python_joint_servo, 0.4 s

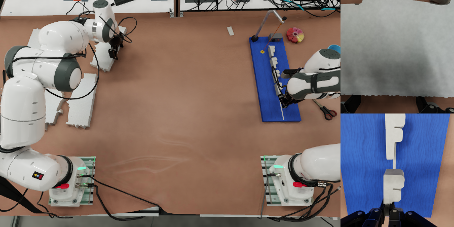R joints 3 -5 -6 -163 -3 148 -2, 310 -543 69, -17 -1 -98, 2 -100 0, 10. L joints -21 52 8 -83 -9 132 -84, 689 346 6, -2 3 -100, 96 -29 -3, 88. Camera -64 18 1047, 33 2 -94, -1 -100 -2
right.servo_j([0.053, -0.092, -0.110, -2.847, -0.054, 2.587, -0.038])
right.gripper.move(0.010)
left.servo_j([-0.360, 0.901, 0.143, -1.443, -0.153, 2.299, -1.466])
left.gripper.move(0.088)

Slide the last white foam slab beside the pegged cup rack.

right.gripper.move(0.000)
left.servo_j([-0.229, 0.994, 0.176, -1.273, -0.225, 2.228, -1.552])
